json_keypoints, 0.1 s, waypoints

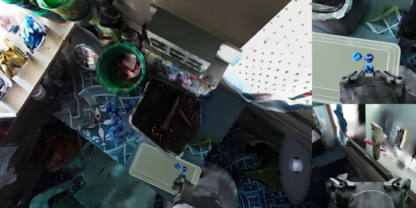R 297 -458 288, 75 33 -57, 38 -92 -3, 102. L 274 172 30, 19 -5 -98, -26 -97 0, 19. Camera 562 232 986, 6 7 -100, 0 -100 -7
{"right": {"points": [206.8, -498.0, 356.9, 273.7, -402.1, 290.3, 320.2, -514.6, 286.3]}, "left": {"points": [251.2, 178.8, 148.1, 269.3, 153.5, 30.5, 279.5, 191.5, 30.5]}}

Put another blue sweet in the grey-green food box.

{"left": {"points": [252.4, 180.4, 135.6, 268.5, 148.9, 17.9, 282.5, 200.6, 18.2]}}
